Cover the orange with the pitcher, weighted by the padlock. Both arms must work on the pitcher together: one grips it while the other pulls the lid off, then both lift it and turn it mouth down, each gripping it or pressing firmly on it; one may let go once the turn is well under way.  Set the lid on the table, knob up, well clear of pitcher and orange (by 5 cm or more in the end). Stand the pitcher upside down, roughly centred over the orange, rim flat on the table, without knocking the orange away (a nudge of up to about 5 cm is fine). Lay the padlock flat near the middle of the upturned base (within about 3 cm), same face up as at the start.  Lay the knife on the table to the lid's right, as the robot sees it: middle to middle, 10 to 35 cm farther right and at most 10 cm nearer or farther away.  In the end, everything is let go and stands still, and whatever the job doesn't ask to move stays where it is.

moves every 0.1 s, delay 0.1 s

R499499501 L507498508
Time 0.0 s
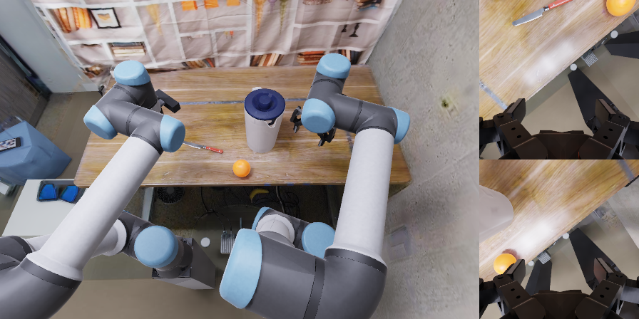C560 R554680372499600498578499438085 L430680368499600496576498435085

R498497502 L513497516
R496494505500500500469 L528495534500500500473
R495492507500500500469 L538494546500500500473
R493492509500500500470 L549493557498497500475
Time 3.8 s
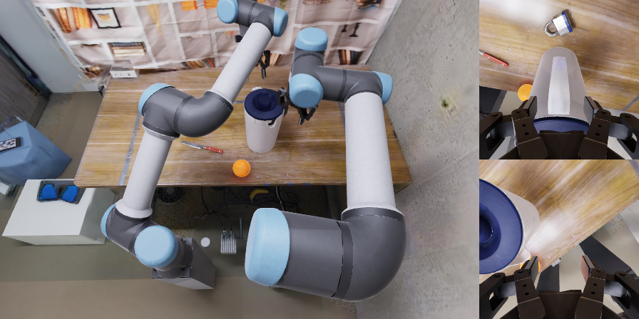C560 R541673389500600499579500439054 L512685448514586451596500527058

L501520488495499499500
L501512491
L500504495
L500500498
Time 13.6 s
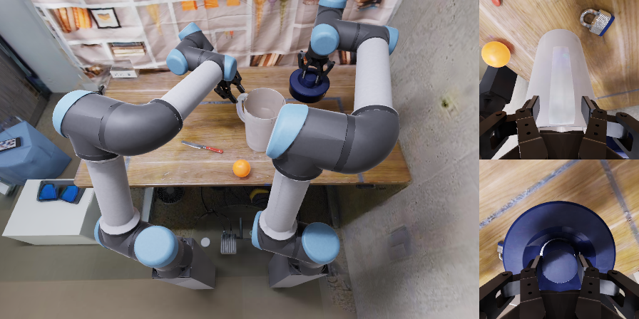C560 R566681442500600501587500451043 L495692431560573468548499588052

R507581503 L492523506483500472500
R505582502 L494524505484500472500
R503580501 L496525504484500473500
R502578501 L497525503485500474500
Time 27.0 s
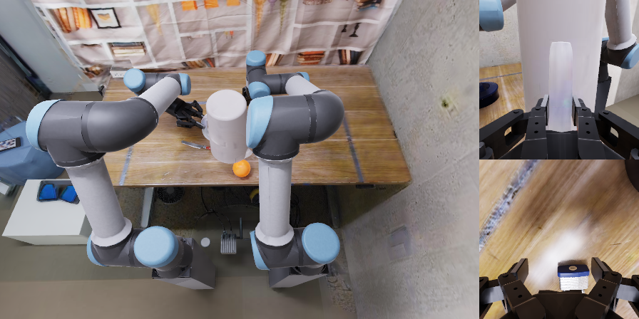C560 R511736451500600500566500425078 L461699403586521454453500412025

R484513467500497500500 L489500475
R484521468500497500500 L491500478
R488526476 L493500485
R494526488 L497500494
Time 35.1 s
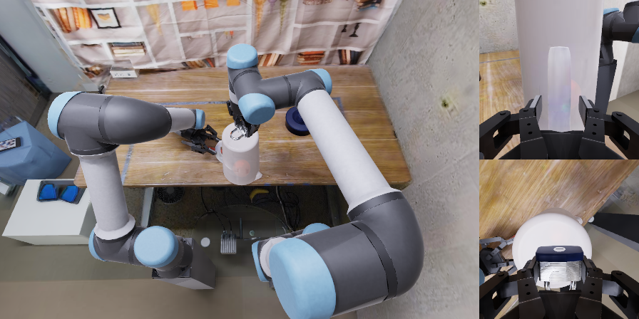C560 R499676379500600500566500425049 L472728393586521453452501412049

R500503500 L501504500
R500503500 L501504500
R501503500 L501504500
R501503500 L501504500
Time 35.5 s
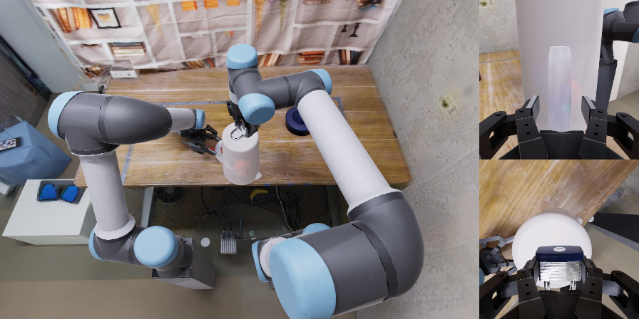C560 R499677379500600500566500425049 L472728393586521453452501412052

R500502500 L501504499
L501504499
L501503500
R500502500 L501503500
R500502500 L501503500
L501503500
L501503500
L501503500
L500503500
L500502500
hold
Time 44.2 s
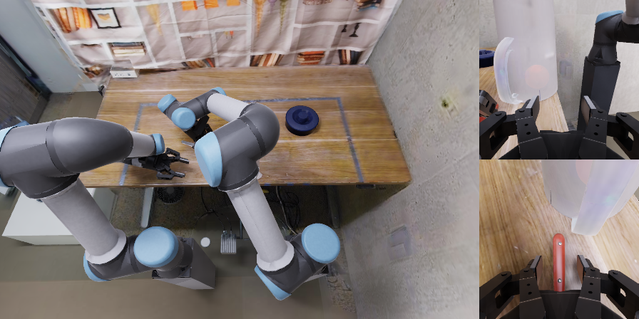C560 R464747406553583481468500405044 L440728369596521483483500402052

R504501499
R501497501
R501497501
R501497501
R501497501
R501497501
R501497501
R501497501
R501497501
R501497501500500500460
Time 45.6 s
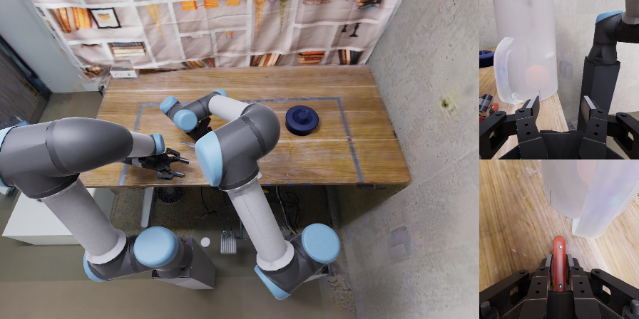C560 R466748406553583481468500405016 L440728369596521483483500402052

R500496500500500500484
R500497501501500501484
R500497501
R500496501
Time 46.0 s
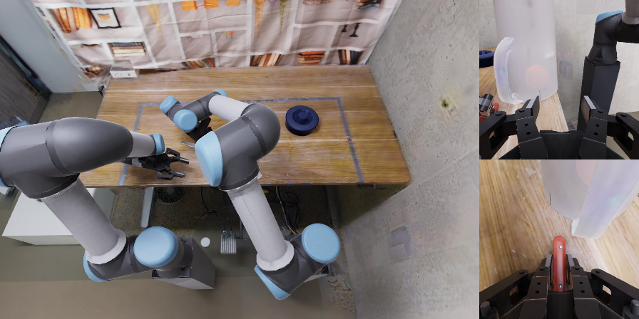C560 R466748405553583481467500405016 L440728369596521483483500402052

R499496501
R499496501
R500496501
R500497501
R500497501
R499496501
R499496501
R499496501
R500497501
R500497501
R500497501
R499497501
R499497501
R499497501
R500497501
R500497501
R500498500
hold
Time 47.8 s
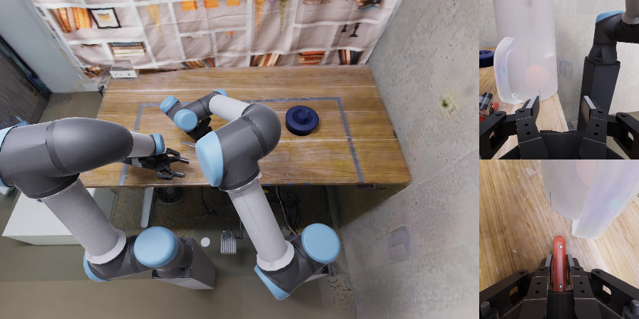C560 R466748406553583482467500405016 L440728369596521483483500402052

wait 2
R502493502
R504488503500501500490
R518480513502507502490
R530476521504513503490
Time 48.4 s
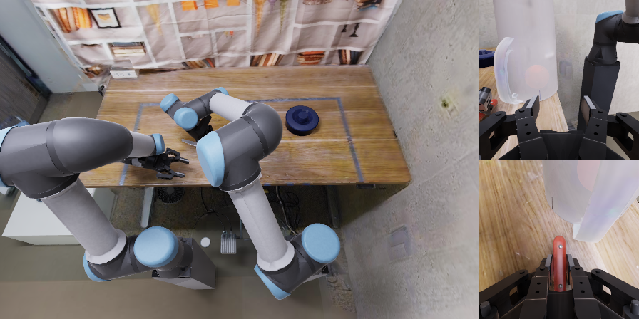C560 R467745406552583481466500406016 L440728369596521483483500402052

R551475529505520505490
R561478530506523505490
R572479526505526506490
R572478521505527505490
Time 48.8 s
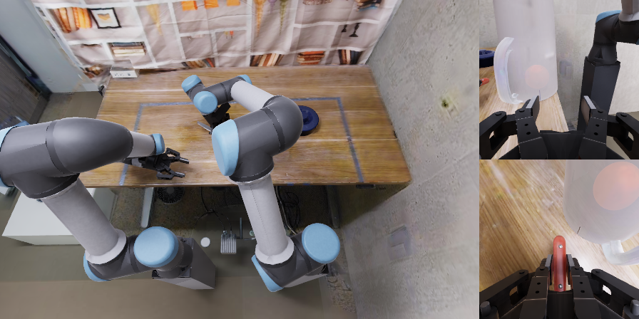C560 R485736416542587475444503417016 L440728369596521483483500402052

R575478513504527505490
R575478509503527504490
R577479503502527504490
R576479500501527503490
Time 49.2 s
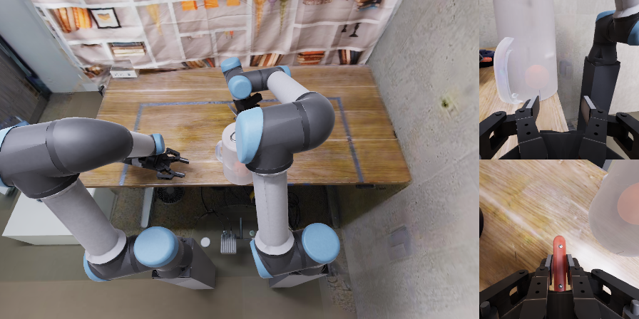C560 R512728422527591468420502441016 L440728369596521483483500402052

R577482496500527503490
R577483495499527503490
R578486492498528502490
R577488491497528502490
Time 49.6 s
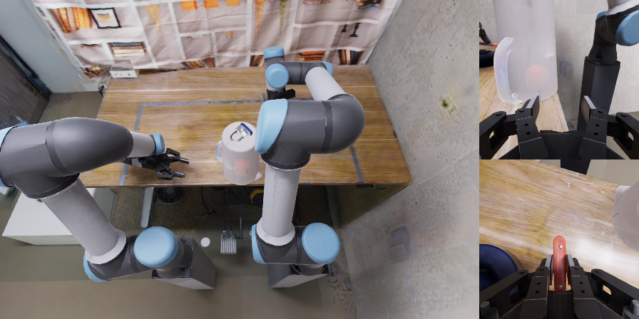C560 R541721421511592461404499471016 L440728369596521483483500402052

R578494489496527501490
R578497490495527502490
R577505491494527501490
R576511493493527501490
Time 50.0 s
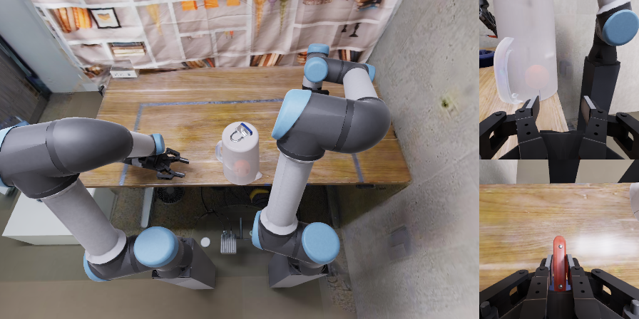C560 R569719418495589456400497506016 L440728369596521483483500402052

R572526497492526500490
R569535501492525500490
R557548506493520501490
R548553509494515501490
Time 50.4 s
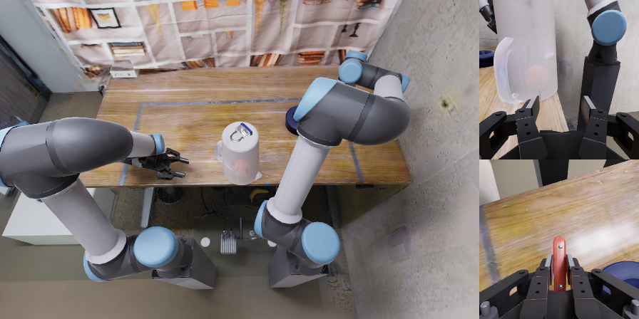C560 R595728417479585452407499537016 L440728369596521483483500402052

R529550509496508501490
R519541508498504500490
R507527504
R503519502
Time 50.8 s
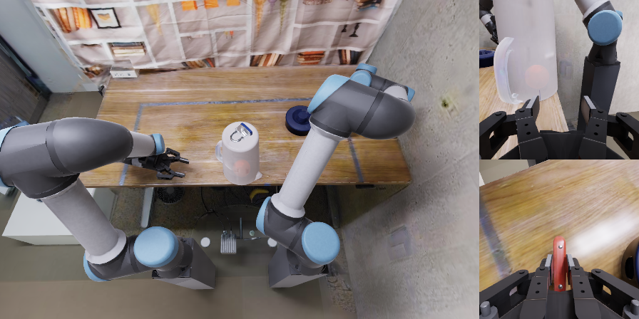C560 R606743420474583451412500547016 L440728369596521483483500402052

R500510499
R500507499
R500505499
R500504499
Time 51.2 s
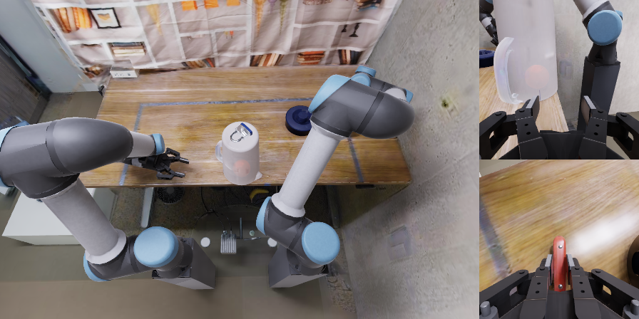C560 R606746420474583451412500547016 L440728369596521483483500402052

R500504499499500500526
R500503499499500500526
R500494499499501500526
R499485500500501500517
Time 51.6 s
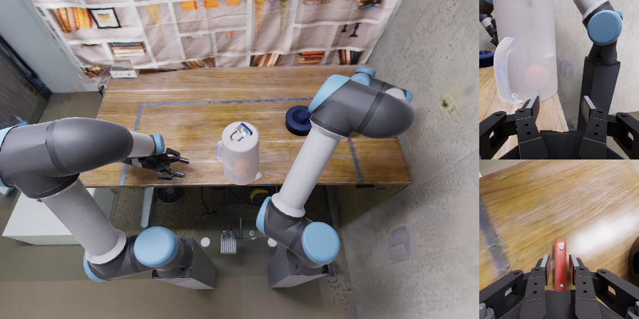C560 R606746420474583451412500547031 L440728369596521483483500402052

R500468500500500500505
R500456500
R501455501
R500462501
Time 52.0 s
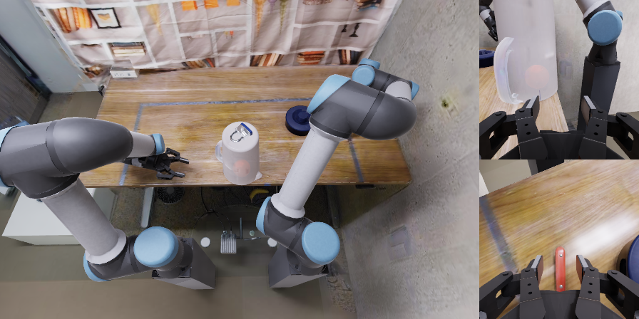C560 R606734420474583451412500547042 L440728369596521483483500402052

R500480501
R500491500
hold
hold
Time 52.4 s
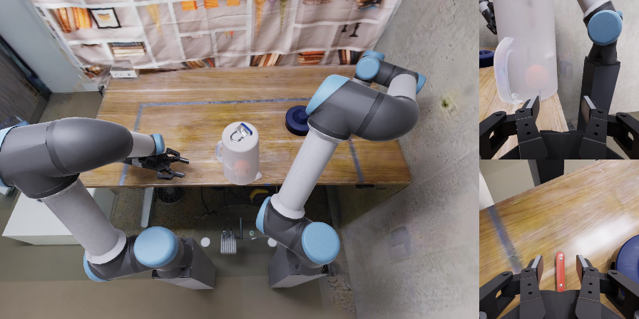C560 R606727420474583451412500547042 L440728369596521483483500402052

hold
hold
hold
hold
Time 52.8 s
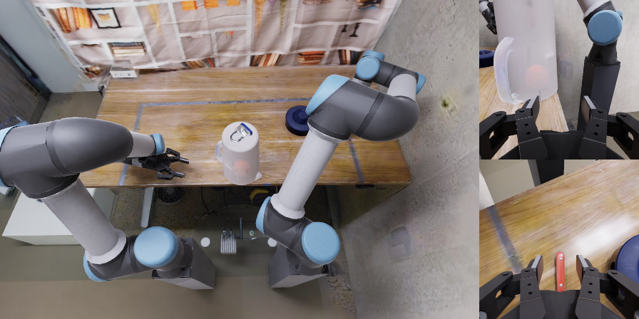C560 R606727420474583451412500547042 L440728369596521483483500402052

hold
hold
hold
hold
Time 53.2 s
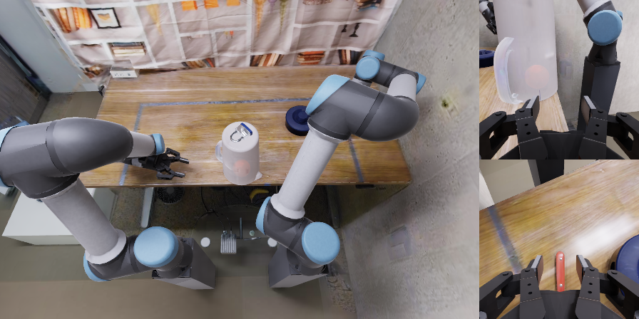C560 R606727420474583451412500547042 L440728369596521483483500402052

hold
hold
hold
hold
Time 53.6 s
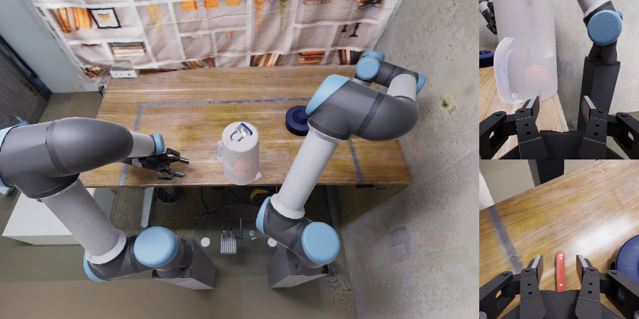C560 R606727420474583451412500547042 L440728369596521483483500402052

done
